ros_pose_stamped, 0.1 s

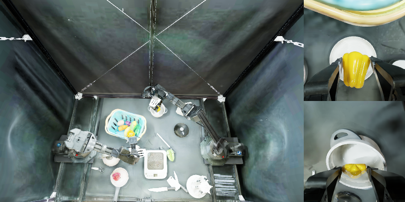R 301 -63 61, -28 -9 -95, 85 -49 -20, 47. L -14 99 46, 40 3 -92, 13 -99 3, 46. Camera -209 9 1242, 44 -2 -90, 1 -100 3
right_pose: {position: {x: 0.3013, y: -0.0633, z: 0.0606}, orientation: {x: -0.851, y: -0.502, z: 0.148, w: 0.032}}
right_gripper: {position: 0.0466}
left_pose: {position: {x: -0.0141, y: 0.0987, z: 0.0463}, orientation: {x: -0.977, y: -0.064, z: -0.205, w: 0.000}}
left_gripper: {position: 0.0455}

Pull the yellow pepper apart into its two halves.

right_pose: {position: {x: 0.2933, y: -0.0649, z: 0.0347}, orientation: {x: -0.847, y: -0.503, z: 0.170, w: 0.022}}
right_gripper: {position: 0.0019}
left_pose: {position: {x: -0.0064, y: 0.1022, z: 0.0271}, orientation: {x: -0.973, y: -0.093, z: -0.211, w: 0.014}}
left_gripper: {position: 0.0012}
